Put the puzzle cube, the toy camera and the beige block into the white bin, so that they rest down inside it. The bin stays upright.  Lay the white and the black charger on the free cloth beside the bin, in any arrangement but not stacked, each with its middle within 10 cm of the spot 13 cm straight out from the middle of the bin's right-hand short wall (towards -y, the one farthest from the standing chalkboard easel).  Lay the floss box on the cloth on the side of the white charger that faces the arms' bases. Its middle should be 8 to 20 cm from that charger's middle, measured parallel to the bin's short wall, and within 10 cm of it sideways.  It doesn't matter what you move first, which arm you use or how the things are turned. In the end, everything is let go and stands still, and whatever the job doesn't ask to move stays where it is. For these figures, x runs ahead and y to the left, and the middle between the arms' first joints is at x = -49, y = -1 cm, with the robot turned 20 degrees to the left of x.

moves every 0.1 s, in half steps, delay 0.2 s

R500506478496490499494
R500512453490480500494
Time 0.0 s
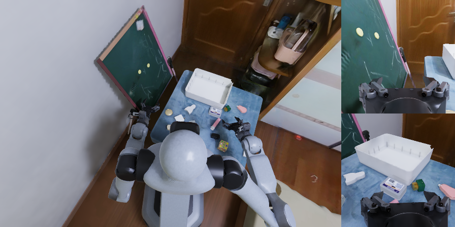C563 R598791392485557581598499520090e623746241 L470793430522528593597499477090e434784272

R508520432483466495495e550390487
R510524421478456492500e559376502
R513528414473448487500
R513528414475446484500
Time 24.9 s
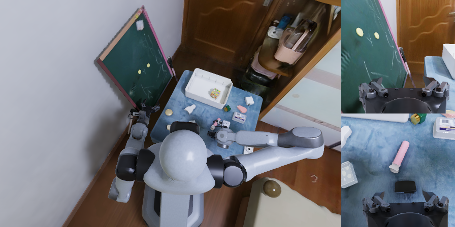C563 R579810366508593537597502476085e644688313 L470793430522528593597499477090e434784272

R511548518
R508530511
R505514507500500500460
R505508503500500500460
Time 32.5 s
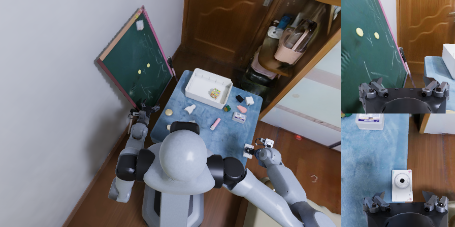C563 R634807338512593535594500467085e629696231 L470793430522528593597499477090e434784272

R514568522
R510550512
R507530507e511518518
R507514503500500500460e502516502
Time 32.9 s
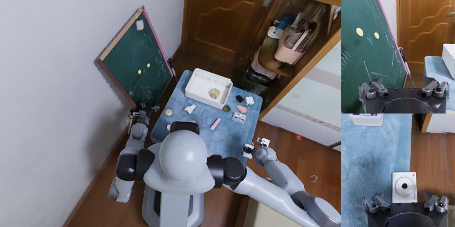C563 R635820343512593535594501467085e637698241 L470793430522528593597499477090e434784272

R505508503500500500460
R502504502500500500460
R500502502500500500460
R500502500500500500460
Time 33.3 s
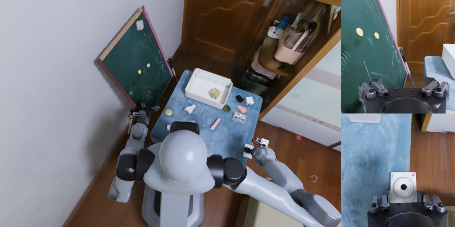C563 R636823344512593535594501467057e638700243 L470793430522528593597499477090e434784272

R500502500500500500460
R500474502
R500446502
R488406526
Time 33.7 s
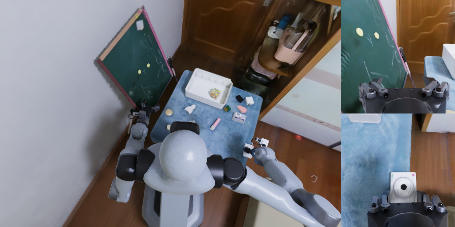C563 R636822344511593535594501467057e638701243 L470793430522528593597499477090e434784272

R476384545
R456388583504496499490
R445408601504494499490e544502575
R429432616504492499490e557500616
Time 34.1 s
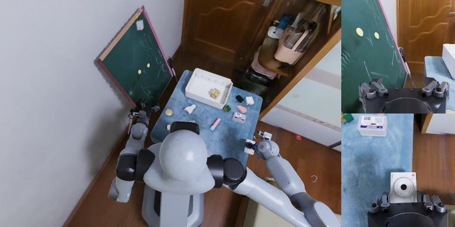C563 R632805348511594533594501466057e636701241 L470793430522528593597499477090e434784272

R429452616504494497490
R426468619502494500490
R430474622502494500490
R433480624
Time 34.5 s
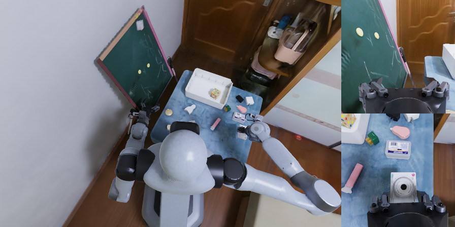C563 R618793370510593535595501470057e645702263 L470793430522528593597499477090e434784272

R431484624502496500490
R431484624502494500490
R433484624
R433484624502496500490
